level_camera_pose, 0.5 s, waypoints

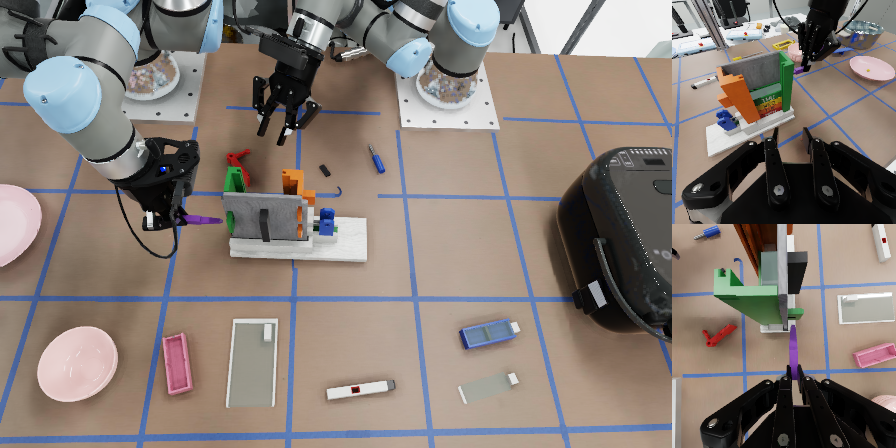R -231 686 372, 18 98 0, -2 0 -100, 12. L -80 658 542, -35 69 -64, -88 0 48, 41. Camera 823, 6 88 47, 100 -7 0
R442672343518598500498500400012 L480665385465569436412500548041

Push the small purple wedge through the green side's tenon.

R444672344518598500497500400000
